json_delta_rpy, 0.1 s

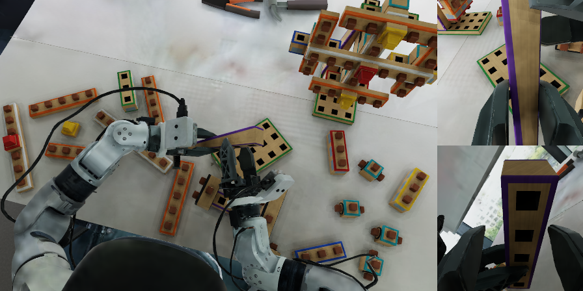R 316 -11 134, 92 37 13, 32 -53 -79, 56. L 323 34 105, 30 -87 -39, -95 -23 -22, 21. Camera 90 -33 687, 37 9 -92, 24 -97 0

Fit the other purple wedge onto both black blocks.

{"right": {"position": {"x": 1.5, "y": 0.9, "z": 0.1}, "grip": 0.67}, "left": {"grip": 0.00}}
